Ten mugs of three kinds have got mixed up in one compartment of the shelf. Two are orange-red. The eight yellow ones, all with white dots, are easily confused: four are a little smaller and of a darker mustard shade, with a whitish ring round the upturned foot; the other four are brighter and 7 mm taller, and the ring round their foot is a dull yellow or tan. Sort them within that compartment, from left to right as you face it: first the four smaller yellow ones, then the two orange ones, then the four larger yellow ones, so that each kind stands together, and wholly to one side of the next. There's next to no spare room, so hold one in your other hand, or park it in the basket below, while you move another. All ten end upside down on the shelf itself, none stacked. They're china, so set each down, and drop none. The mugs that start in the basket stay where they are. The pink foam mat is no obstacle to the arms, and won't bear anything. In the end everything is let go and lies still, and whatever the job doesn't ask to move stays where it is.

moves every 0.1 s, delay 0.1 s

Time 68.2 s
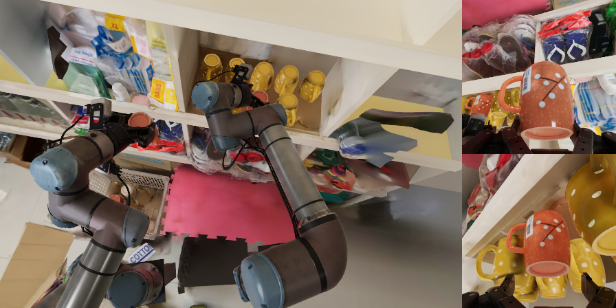C569 R534704388562564544442500581087 L441677345532564569409500542064

R499494499
R500498500
hold
R501503501
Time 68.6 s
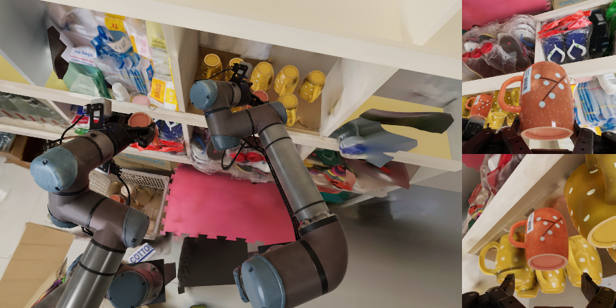C569 R534701387562564545442500581087 L441677345532564569409500542064

R501503501
R501503501
R501503500
R501503500
